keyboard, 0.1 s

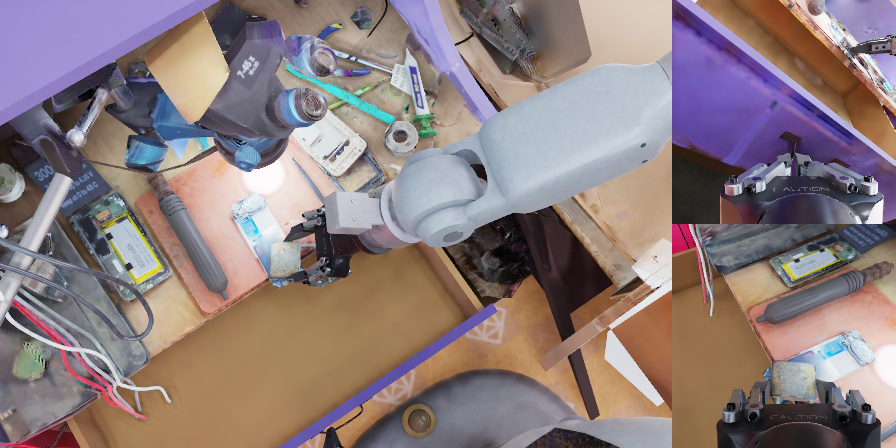R -63 1002 212, -59 81 -4, -8 0 100, 52. L -7 1102 -21, -8 46 89, 62 -67 40, 6. Camera 1025, 0 97 25, 100 0 0

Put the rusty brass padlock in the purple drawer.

R> d14 r8 s7 q1 l1 x41 L> x6
